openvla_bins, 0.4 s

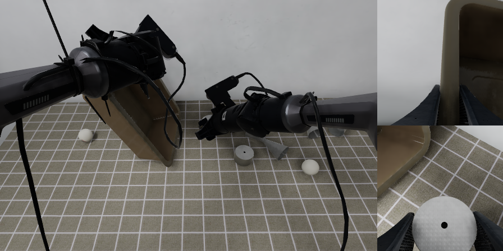R 60 -6 634, -29 7 95, 83 -48 29, 50. L -165 -151 515, -46 -25 85, 63 58 52, 14. Camera 535, -3 -69 -72

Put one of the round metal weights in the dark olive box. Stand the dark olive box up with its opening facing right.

128 128 129 128 128 128 23 127 127 128 128 128 128 0
